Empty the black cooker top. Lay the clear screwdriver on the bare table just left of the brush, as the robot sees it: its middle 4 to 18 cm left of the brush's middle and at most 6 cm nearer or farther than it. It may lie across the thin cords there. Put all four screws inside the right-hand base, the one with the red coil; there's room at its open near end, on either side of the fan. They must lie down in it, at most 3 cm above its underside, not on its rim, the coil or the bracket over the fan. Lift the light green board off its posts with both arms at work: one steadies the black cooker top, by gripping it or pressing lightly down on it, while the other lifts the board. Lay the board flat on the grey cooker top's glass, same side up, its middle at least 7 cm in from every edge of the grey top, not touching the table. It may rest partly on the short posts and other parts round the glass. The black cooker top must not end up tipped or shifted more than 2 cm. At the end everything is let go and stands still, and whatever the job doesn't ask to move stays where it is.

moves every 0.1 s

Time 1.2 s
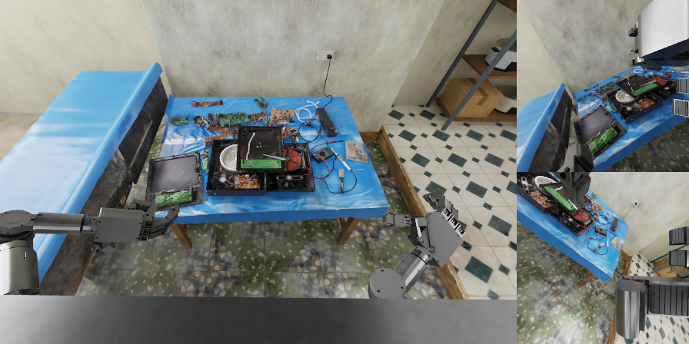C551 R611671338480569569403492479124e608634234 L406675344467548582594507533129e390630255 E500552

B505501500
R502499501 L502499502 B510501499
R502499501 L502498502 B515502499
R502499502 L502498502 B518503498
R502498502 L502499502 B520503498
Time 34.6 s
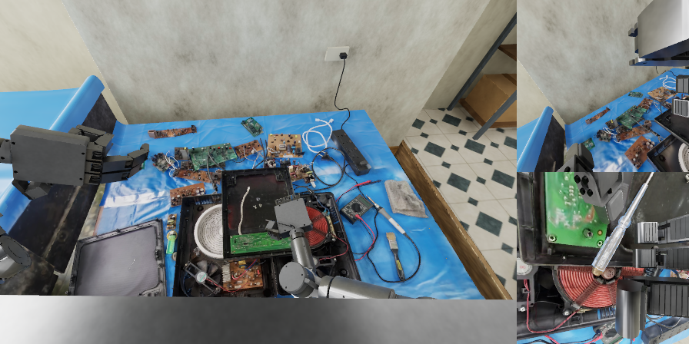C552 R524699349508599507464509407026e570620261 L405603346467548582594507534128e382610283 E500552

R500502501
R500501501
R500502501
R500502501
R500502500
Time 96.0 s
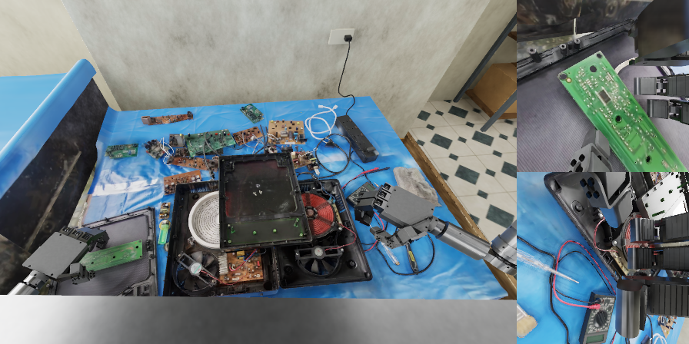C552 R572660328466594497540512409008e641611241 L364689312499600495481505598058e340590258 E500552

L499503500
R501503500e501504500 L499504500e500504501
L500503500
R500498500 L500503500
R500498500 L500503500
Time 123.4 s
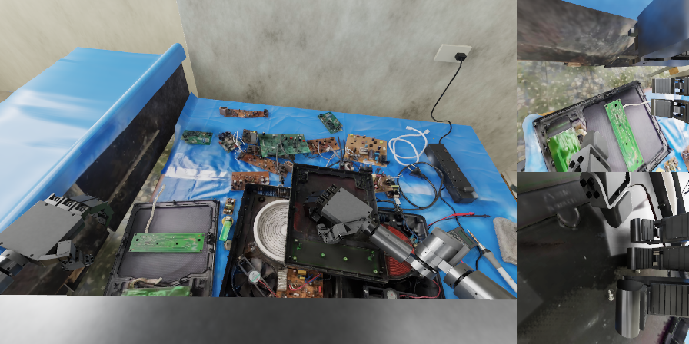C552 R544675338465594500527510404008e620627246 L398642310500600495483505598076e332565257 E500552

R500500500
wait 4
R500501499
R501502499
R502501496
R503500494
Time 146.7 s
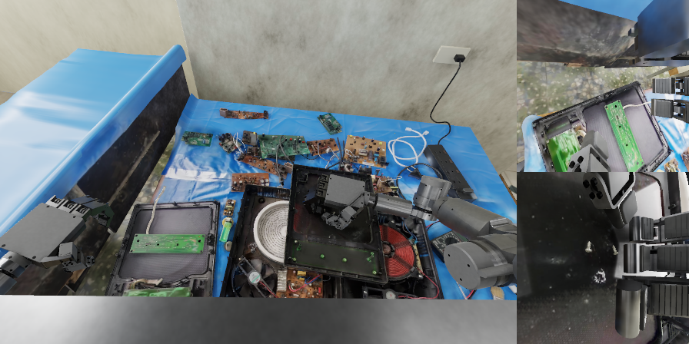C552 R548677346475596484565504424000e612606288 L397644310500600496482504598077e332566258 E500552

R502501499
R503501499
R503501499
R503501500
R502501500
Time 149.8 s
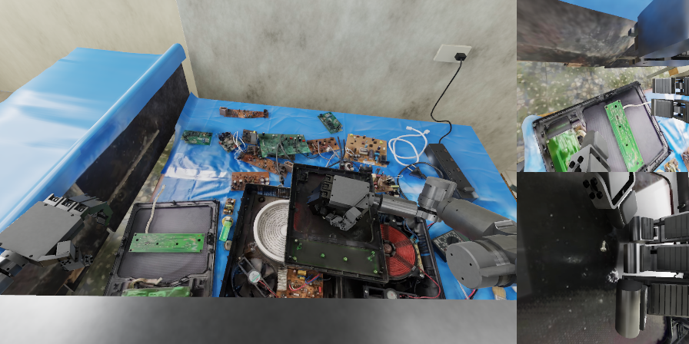C552 R551677345475595484565504424000e613607287 L397642310500600496482504598077e332565257 E500552

R500502501
R500502501
R500502500
R500502500
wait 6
R500502500
R500503500
R500503500
R500503500
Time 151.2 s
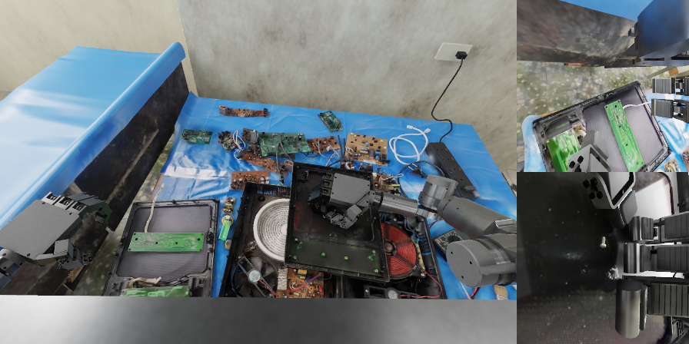C552 R551673348474595484565505424000e613604290 L397638313500600496482504598077e331561259 E500552

R500502500
R501503500
R501503501
R500503501
R500503500
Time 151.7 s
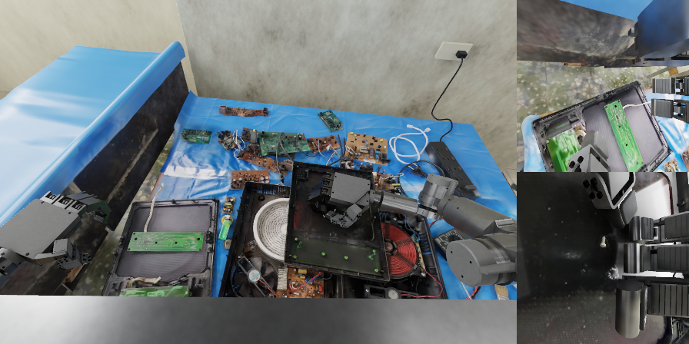C552 R551673348473595484565505424000e613604290 L397637313500600496482504598077e331561259 E500552

R500503500
R501502500
R501502500
R501503500
R500502500
R500502500
R501502500
R501502500
R501503500
R500501500
R500499500
R501499500
R501499500
R500497500
R500497500
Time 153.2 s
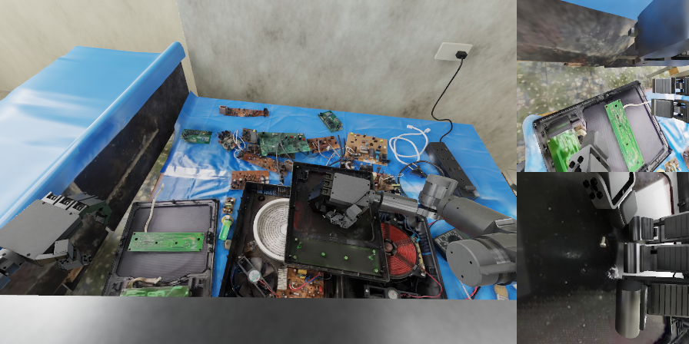C552 R551673348474595484565505424000e613603290 L398638313500600495483505598077e331561259 E500552

R500496500
R500494500
R500494499
R500494499
R500494500e508519477
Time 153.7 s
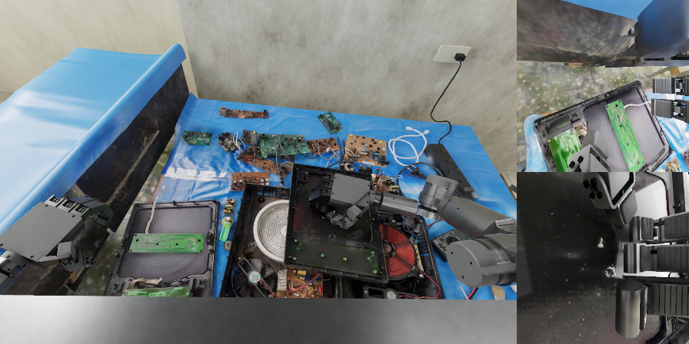C552 R551675346475595484565505424000e613607287 L397642310500600495482505598077e332565257 E500552

R500494500e510524474
L500502501
hold
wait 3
R497500501
R495500501
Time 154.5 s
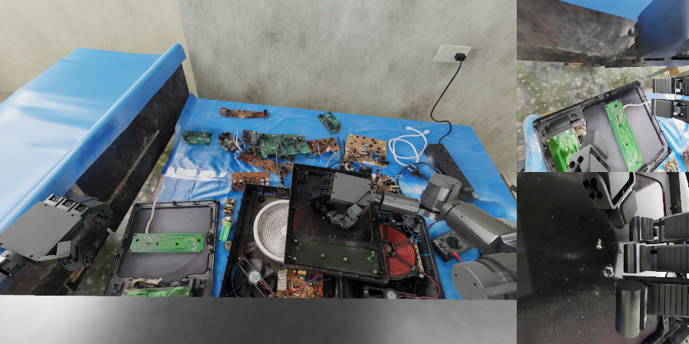C552 R551675346475595484565504424000e615611281 L397642310500600495482505598077e332565257 E500552

R494500501
R495501501
R495501502
R496500502
R496500501
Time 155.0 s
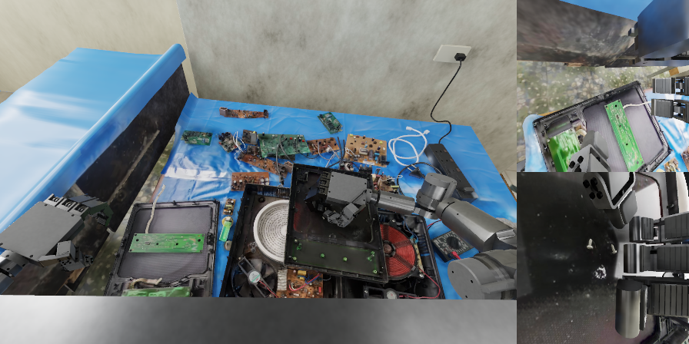C552 R548675346475595484565504424000e614611283 L397642310500600495482505598077e332565257 E500552

R497501501
R497501501
R497500501
R497500500
R497500500
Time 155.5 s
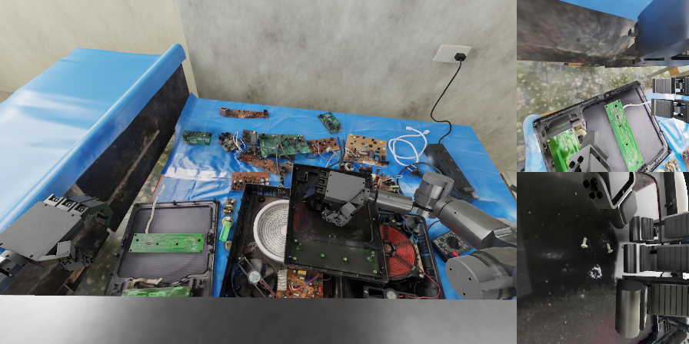C552 R547674347475596484565504424000e612610284 L397642310500600495482505598077e332565257 E500552

R498501501
R499501501
R498501500
R497501501
R497501501
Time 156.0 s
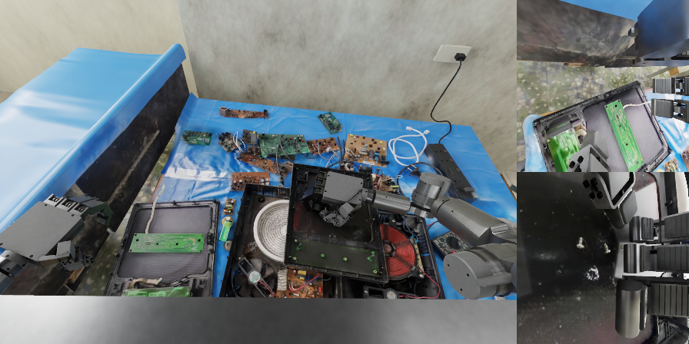C552 R546675347475596484565504424000e611609285 L397642310500600495482505598077e332565257 E500552

R498500501
R498501501
R498501501
R498500500
hold
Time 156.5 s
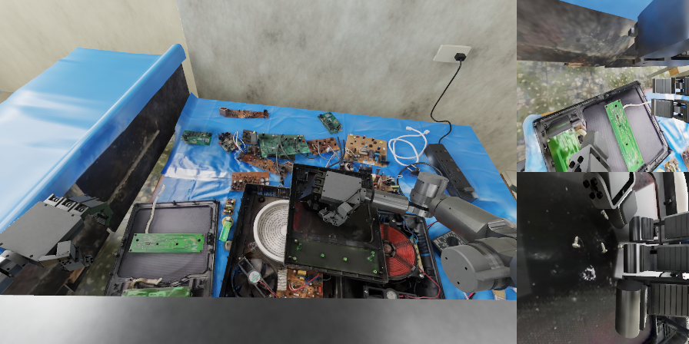C552 R545675348475596484565504424000e611608286 L397642310500600495482505598077e332565257 E500552

hold
hold
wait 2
R502502502500505499500
R500497499500508500500
R500496494500512500500
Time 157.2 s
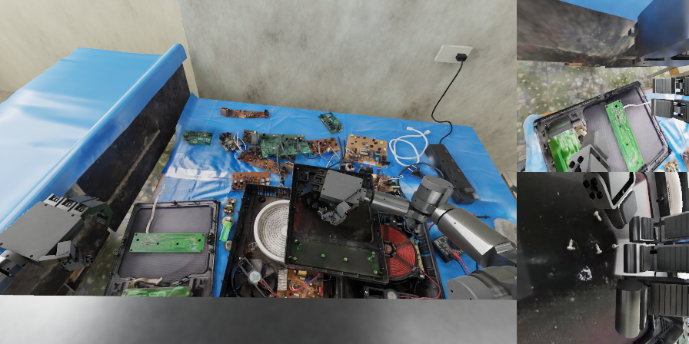C552 R544673348473595486558504419000e613617274 L397642310500600495482505598077e332565257 E500552

R501498495500517500500
R502501494501519500500
R503503493500519500500
R502501494500518500500
R501502496500510500500
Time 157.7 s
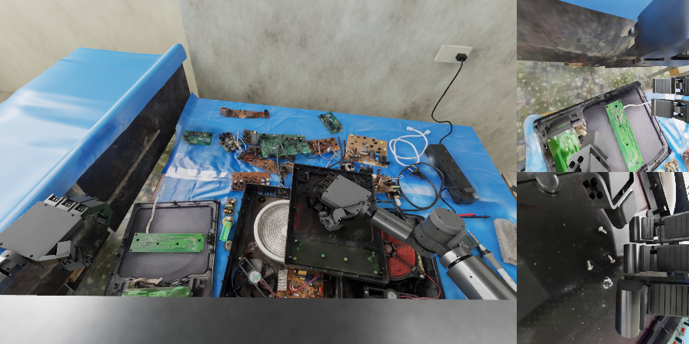C552 R546673346471596496531505405000e613627250 L397642310500600495482505598077e332565257 E500552

R500501497500510500500
R501500497500514500500
R501502496499511500500
R501502496499510500500
R501500497500512500500
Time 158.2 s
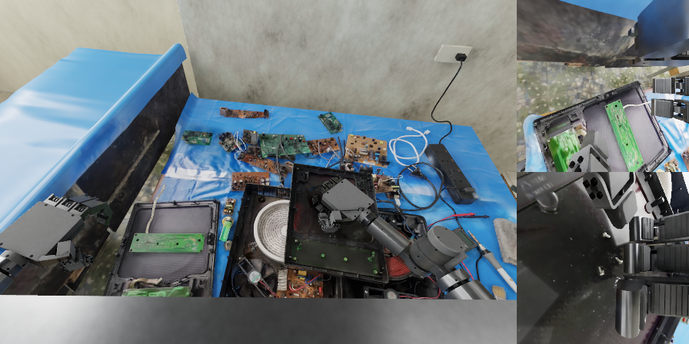C552 R547673345471596502509505401000e607630238 L397642310500600495482505598077e332565257 E500552

R500501496500512501500
R500501497500507501500
R499501498500508501500
R500501498500512500500
R500501497499512501500
